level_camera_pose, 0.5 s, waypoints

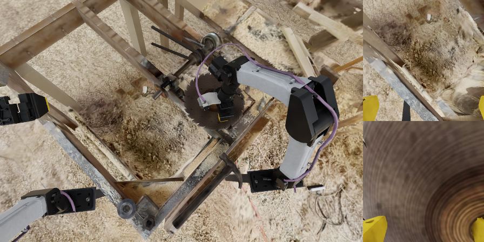R 192 707 268, -7 97 -24, -23 22 95, 78. L -386 458 170, 13 88 46, 98 -19 9, 94. Camera 722, 5 96 29, 100 -5 0
R548677317493597476477522595078 L403614293513588546598481509094

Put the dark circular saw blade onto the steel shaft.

R546675304489593465500535594078 L419619293530580552590458511094
